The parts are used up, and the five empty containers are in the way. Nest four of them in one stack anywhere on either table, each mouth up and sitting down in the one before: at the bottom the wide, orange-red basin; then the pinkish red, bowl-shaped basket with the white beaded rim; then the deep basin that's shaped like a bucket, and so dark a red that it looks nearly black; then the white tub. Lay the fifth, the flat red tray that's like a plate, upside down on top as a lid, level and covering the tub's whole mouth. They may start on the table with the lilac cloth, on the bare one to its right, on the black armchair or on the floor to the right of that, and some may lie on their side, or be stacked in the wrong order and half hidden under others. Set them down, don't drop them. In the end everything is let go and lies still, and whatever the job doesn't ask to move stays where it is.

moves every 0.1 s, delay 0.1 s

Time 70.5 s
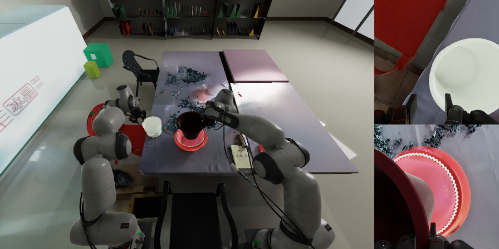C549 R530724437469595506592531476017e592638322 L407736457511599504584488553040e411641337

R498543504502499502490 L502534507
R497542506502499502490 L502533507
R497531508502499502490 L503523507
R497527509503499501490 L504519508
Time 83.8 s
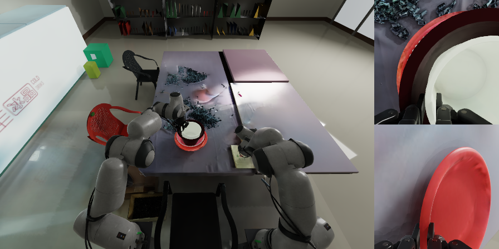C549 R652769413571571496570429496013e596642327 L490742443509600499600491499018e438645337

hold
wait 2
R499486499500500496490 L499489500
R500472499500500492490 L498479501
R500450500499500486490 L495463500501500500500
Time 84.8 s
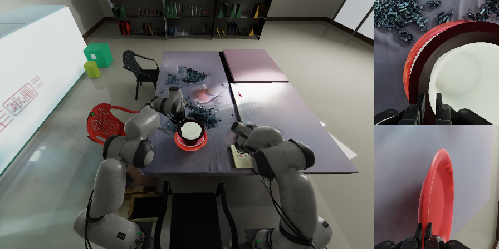C549 R651751413580559494559419496007e594637322 L488729445509600501600491499018e437641334

R487405504514495515494 L457422453505499501500
R484400501517494527494 L441449435504499502500
R481398497518492535494 L430474422504499502500
R472406495519491541494 L425493414504499501500
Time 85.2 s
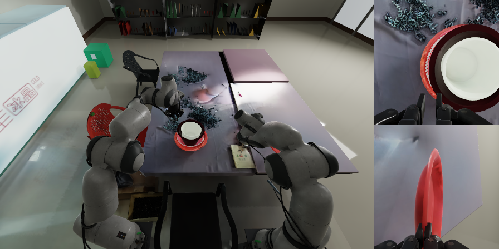C549 R646724418573568504568428486006e599624308 L478706438508599506600492499018e431627321

R465413496520490543494 L424504411505499501500
R449431500519491543494 L424507408506499500500
R436445506518491543494 L426506408507499500500
R421467512517492543494 L436505417508500500500
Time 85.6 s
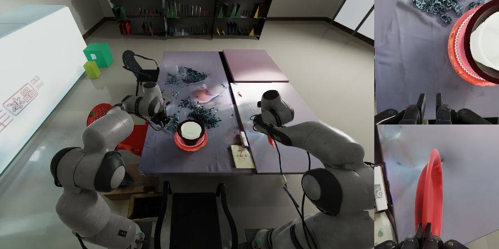C549 R633693418531592525594474479006e614611285 L453704416506599509600493500018e422613297

R412483518515493542494 L446504426508500500500
R408496522513494540494 L467504447506500500500
R406503524512495539494 L484505465505500500500
R406506526511495538494 L496505480504500500500
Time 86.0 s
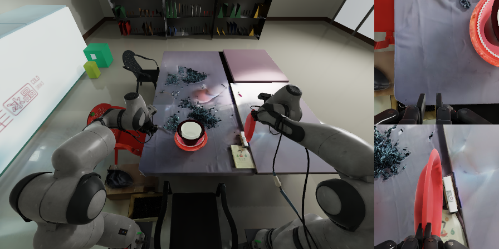C549 R608686422490592537597518483006e617610279 L440704402506599512600494500018e417608279

R409507528510496538494 L500506489504500500500
R412508530508496537494 L501506493503500500500
R414509532507497537494 L501506494
R417514534505496537494 L501504493
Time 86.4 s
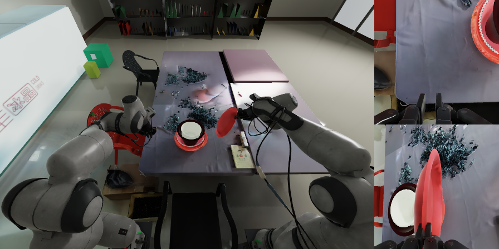C549 R576685426448574542579560491006e613611283 L440704400506599514600493500018e416608275

R417519535504494538494 L500501494
R426535535502493539494 L499499496
R435550536502492539494 L499499499
R450572534501491539494 L499499500
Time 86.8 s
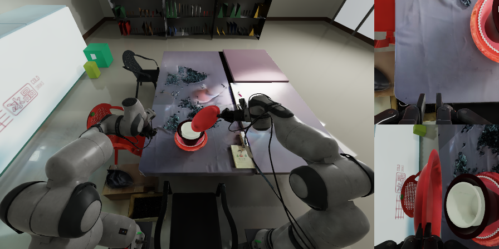C549 R547687430417542538544590498006e606616296 L440705398506599516600493500018e416608273

R459588533500490538494
R472589530499491533494 L500501502
R479585527499493527494 L501501502
R488560522500496516494 L501501502
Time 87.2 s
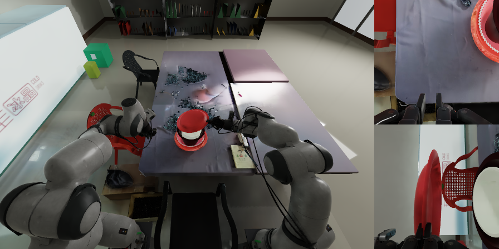C549 R533706434404504528504600500006e600631318 L440705398506599516600493500018e416608273

R494536518501498507494 L501501502
R498517514 L500501502
R500507511 L500501502
R502507507 L500501502
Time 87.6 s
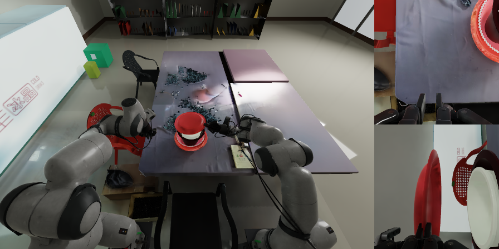C549 R531716438404492525492600500006e600644329 L440705398506599516600493500018e416608273

R503512505 L500501502
R504515503498500497494 L500501502
R504515502498500497494 L500500502
R502513502 L500499502
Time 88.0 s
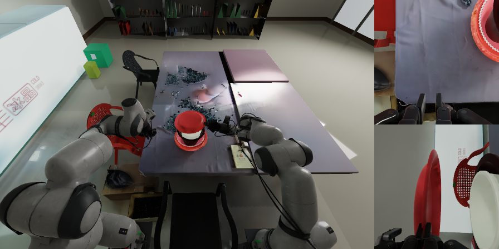C549 R531716439404492525492600501006e600645330 L440705398506599515600494500018e416608273

R500508501 L500498502
R499503501 L500498502
L500499502
hold
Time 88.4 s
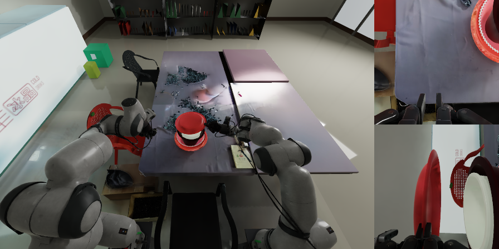C549 R532718439404493526493600500006e600646331 L440705398506599516600493500018e416608273

R499500498
R499500498
R499500498
hold
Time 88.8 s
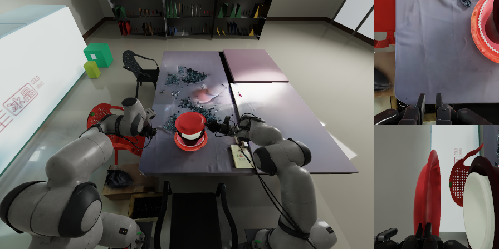C549 R531718439403494525494600500005e600646331 L440705398506599516600493500018e416608273

hold
hold
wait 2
R502510497499502497494
R504518495498503493494
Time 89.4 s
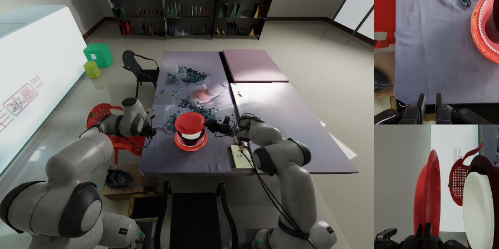C549 R531719439403495525495600500005e599646331 L440705398506599516600493500018e416608274

R504520494498503493494
R503518493499502494494
R502514493500502496494
R502512493
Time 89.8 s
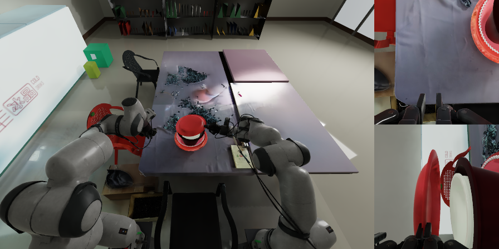C549 R532725439404502527501600497005e598646330 L440705398506599516600493500018e416608274

R501511494
R501511494
R501511496
R501512496502500499494
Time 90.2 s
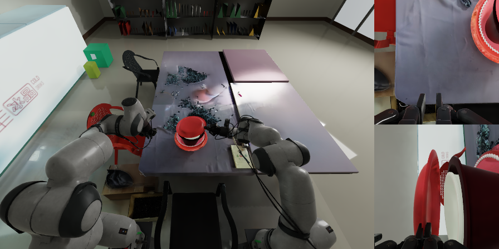C549 R532728438404503528502600496005e598646330 L440705398506599516600493500018e416608274

R500512497
R500510498
R500507498503500499494
R500505499503500499494
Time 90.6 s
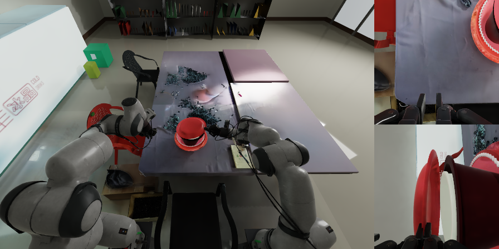C549 R532730438404504528503600495005e598647331 L440705398506599516600493500018e416608274

R500504499503500499494
R499503499503500499494
R499503498503500500494
R499503498
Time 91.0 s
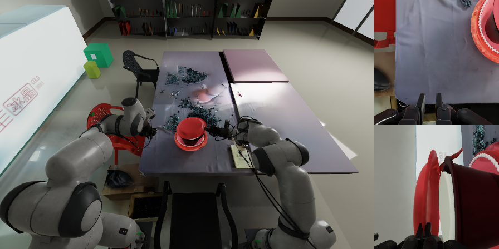C549 R533730438404505528504600496005e598647331 L440705398506599516600493500018e416608274

R499502499
R499501499
hold
hold
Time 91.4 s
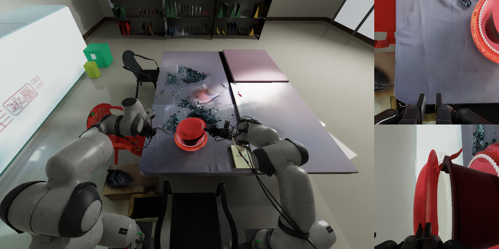C549 R532731438404505528504600498005e598647331 L440705398506599516600493500018e416608274

hold
R501498500
R502498501
R502498501
R502498501
R501498500
